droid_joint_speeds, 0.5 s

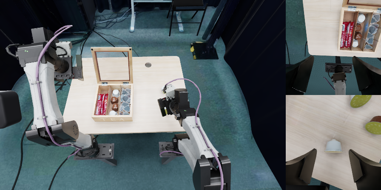R joints 4 48 23 -23 -13 -13, 225 -183 73, 64 27 -72, 38 -92 -1, 74. L joints 12 85 111 -88 4 9, 269 279 316, 47 2 -88, 3 -100 0, 87. Camera -143 -31 866, 50 -1 -87, -3 -100 0

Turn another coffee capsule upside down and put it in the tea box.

[-0.06, 0.04, -0.31, 0.36, -0.04, -0.03, 0.15, 0.00, 0.00, 0.00, 0.00, 0.00, 0.00, 0.00]
